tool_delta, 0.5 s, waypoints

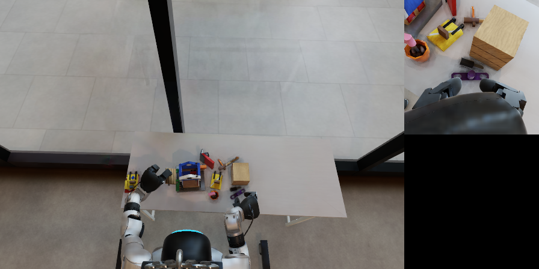R 189 1057 233, -21 78 59, 87 -12 47, 28, tips -20 69 129, -21 103 123, -51 43 53. L -130 1014 325, 62 57 55, 59 -79 16, 12, tips 19 73 123, 13 85 122, 47 33 51. Camera 1110, 1 89 45, 100 -2 0

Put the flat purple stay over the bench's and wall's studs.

R501500543502500505506t500501500i500500500 L500500500500500500502t500500500i500500500
